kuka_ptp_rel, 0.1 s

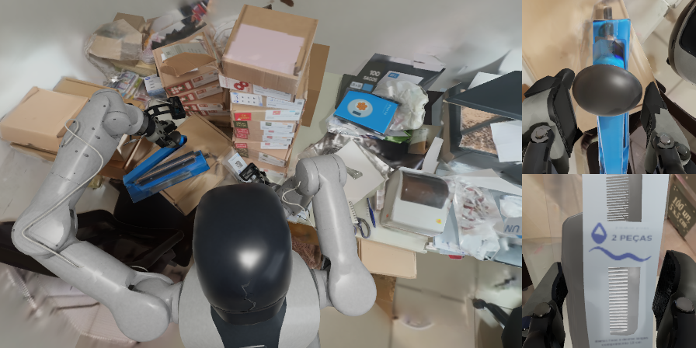R joints -155 95 101 -105 55 7 -58, 454 1 131, 66 62 -42, 68 -73 -1, 71. L joints 136 44 -151 -78 -26 -44 -68, 500 218 416, 14 -38 -91, -94 -35 0, 48. Camera 24 -40 1273, 35 -2 -94, -9 -100 -1

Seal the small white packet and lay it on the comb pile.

R: PTP_REL {A1 1.41, A2 0.26, A3 1.02, A4 -0.88, A5 0.86, A6 0.23, A7 0.77}
R: GRIP(54.5)
L: GRIP(30.3)
